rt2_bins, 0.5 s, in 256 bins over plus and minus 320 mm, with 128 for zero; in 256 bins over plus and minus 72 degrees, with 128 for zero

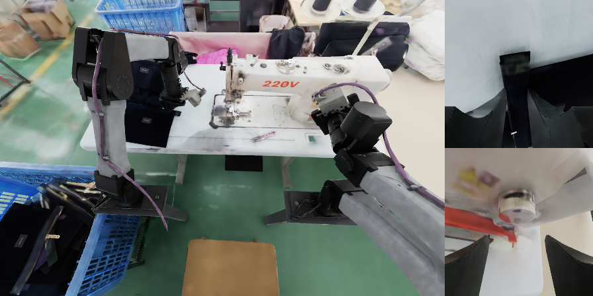R 273 -361 134, 94 -25 -24, 0 -70 72, 63. L 368 255 18, -25 3 -97, -96 13 25, 23. Camera -89 -3 558, 46 4 -89, 4 -100 -2

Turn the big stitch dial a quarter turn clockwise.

0 128 128 128 128 128 128 73 128 128 128 128 128 128 255
